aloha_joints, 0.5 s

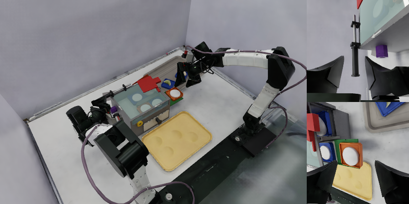R joints 13 88 65 -27 -14 31, 363 -168 157, 55 36 -75, -9 -87 -49, 87. L joints 8 104 59 15 74 102, 456 222 191, 39 -91 -14, -31 1 -95, 50. Camera -154 415 903, 52 -39 -76, -61 -80 0
[0.140, 1.807, 1.030, 0.268, 1.283, 1.772, 0.57, 0.227, 1.534, 1.126, -0.478, -0.239, 0.546, 0.97]

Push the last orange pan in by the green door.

[0.140, 1.807, 1.030, 0.268, 1.283, 1.772, 0.57, 0.071, 1.515, 0.986, -0.218, -0.488, 0.525, 0.00]
